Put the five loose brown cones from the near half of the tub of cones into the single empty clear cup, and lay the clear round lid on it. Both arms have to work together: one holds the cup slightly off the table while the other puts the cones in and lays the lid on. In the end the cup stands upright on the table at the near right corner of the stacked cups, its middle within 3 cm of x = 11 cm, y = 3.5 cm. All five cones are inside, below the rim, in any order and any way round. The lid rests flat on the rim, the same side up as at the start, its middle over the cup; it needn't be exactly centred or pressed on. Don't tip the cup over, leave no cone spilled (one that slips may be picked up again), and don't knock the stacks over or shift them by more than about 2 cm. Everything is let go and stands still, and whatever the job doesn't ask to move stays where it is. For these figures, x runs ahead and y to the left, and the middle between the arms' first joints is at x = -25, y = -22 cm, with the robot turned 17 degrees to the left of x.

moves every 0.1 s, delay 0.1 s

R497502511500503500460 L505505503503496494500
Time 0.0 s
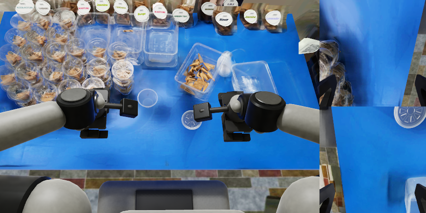C566 R551677315499600500496500600089e608591266 L461677317498600502503502400089e408590261

R497504522500506500460 L509509506507492488500
R491507542500510500460 L515517508511486480500
R487510552499513500460 L518524507513482475500
R482511560499514501475e470528546 L519527508514480473500e495512489
R479511558499513501490e465524543 L518527506513479472500e497513493
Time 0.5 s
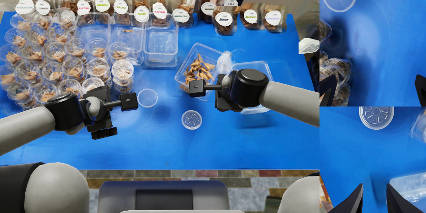C566 R548680334500600501511499599020e602599278 L469683322526594524526517405089e405596257

R481510559499514500500 L516524511514479473500
R480509561500514501500 L517522514515479473500
R483516552501511501500 L518526510514480473500
R486524540500509500500 L521525510514480472500
R489531523499505501500 L522523510514481473500
